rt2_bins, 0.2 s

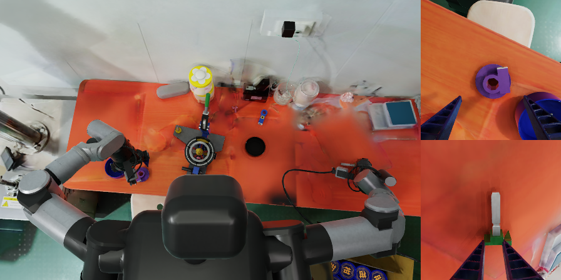R 303 -683 25, 45 -22 -86, 88 -8 48, 25. L 297 271 66, -26 -16 -95, -36 93 -6, 87. Camera 41 -34 1244, 31 0 -95, -1 -100 0

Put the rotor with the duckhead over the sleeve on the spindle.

0 128 128 128 128 128 128 255 129 127 127 131 127 121 39
